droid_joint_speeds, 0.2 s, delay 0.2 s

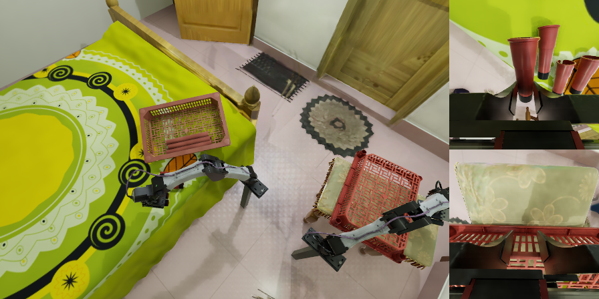R joints -23 133 118 -55 23 49, 455 -484 75, 13 -47 -87, -97 -25 0, 55. L joints 154 133 120 -56 7 19, -452 483 81, -26 27 -93, 72 70 0, 34. Camera -429 23 1220, 34 35 -87, 72 -70 0

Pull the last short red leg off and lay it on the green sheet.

[0.00, 0.00, 0.01, 0.00, 0.00, 0.00, 0.36, 0.01, 0.04, -0.16, 0.20, 0.00, 0.01, 1.00]
